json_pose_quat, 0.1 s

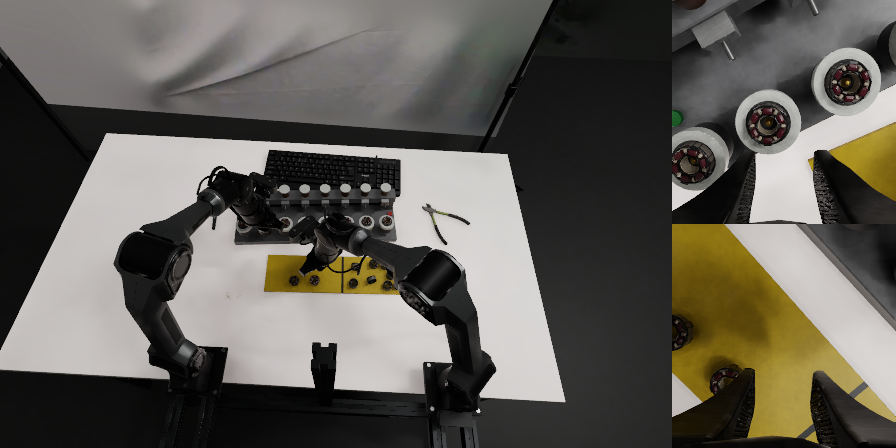R 290 27 67, 13 15 -98, 75 -66 0, 33. L 364 196 105, 16 -7 -98, -38 -92 0, 33. Camera -131 -20 983, 50 1 -86, 6 -100 2
{"right": {"position": [0.290, 0.027, 0.067], "rotation": [0.040, -0.908, -0.408, -0.092], "gripper": 0.033}, "left": {"position": [0.364, 0.196, 0.105], "rotation": [0.018, 0.977, -0.194, 0.086], "gripper": 0.033}}

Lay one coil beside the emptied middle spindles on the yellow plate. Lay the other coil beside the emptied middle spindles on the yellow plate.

{"right": {"position": [0.321, 0.008, 0.088], "rotation": [0.035, -0.925, -0.369, -0.088], "gripper": 0.032}}
